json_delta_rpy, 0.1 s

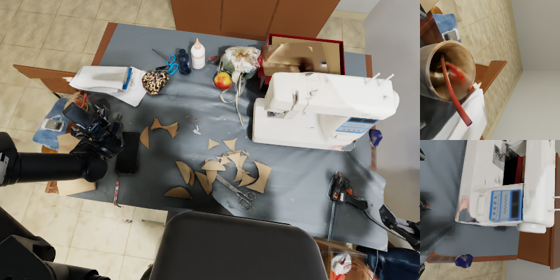R 238 -475 211, 80 21 -57, 24 -97 -2, 107. L 387 534 77, 45 78 -42, 86 -50 -1, 105. Camera 163 29 796, 27 4 -96, 15 -99 0

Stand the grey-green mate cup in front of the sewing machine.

{"left": {"position": {"x": 3.1, "y": 4.5, "z": -2.7}, "grip": 1.00}}
